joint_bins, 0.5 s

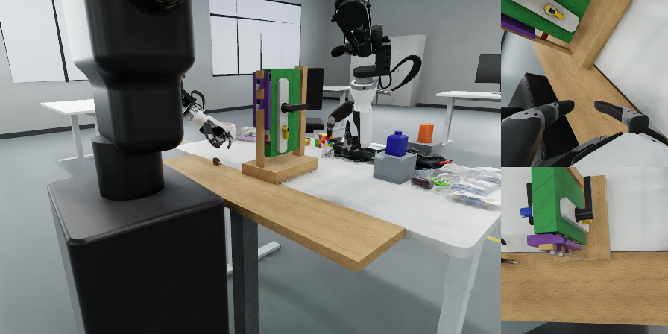R joints 102 -32 -60 75 30 15 -19, 405 -235 167, -18 77 -61, 57 -42 -70, 22, tips -3 115 203, -4 157 209, -13 120 143, -34 125 145, -52 130 146. L joints -76 35 62 -86 6 28 -33, 346 215 71, -8 -77 -63, 98 6 -21, 38, tips 10 106 207, 12 164 212, 20 120 144, 41 126 145, 59 131 145. Camera -231 -769 348, 55 78 -30, 81 -58 -1

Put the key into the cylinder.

128 128 128 128 128 128 128 64 128 128 128 128 128 128 128 128 128 128 128 128 128 128 128 152 134 115 131 164 164 136 83 128 128 128 128 128 128 128 128 128 128 128 128 128 128 128
